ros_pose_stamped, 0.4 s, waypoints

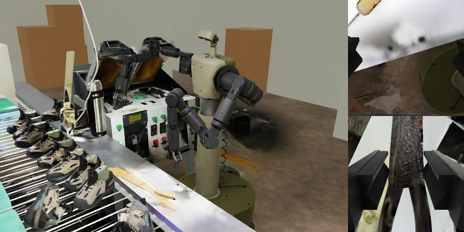R 504 -480 196, 25 23 -94, 67 -74 0, 32. L 399 406 149, -4 -3 -100, 0 -100 3, 78. Camera 863 1675 897, -32 -88 -34, -94 34 0
right_pose: {position: {x: 0.5044, y: -0.4804, z: 0.1960}, orientation: {x: -0.919, y: -0.354, z: -0.161, w: 0.061}}
right_gripper: {position: 0.0323}
left_pose: {position: {x: 0.3986, y: 0.4055, z: 0.1489}, orientation: {x: 1.000, y: -0.002, z: -0.020, w: 0.014}}
left_gripper: {position: 0.0776}

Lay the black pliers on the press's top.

right_pose: {position: {x: 0.5052, y: -0.4801, z: 0.1913}, orientation: {x: -0.920, y: -0.353, z: -0.159, w: 0.061}}
right_gripper: {position: 0.0000}
left_pose: {position: {x: 0.3988, y: 0.4056, z: 0.1489}, orientation: {x: 1.000, y: -0.002, z: -0.020, w: 0.014}}
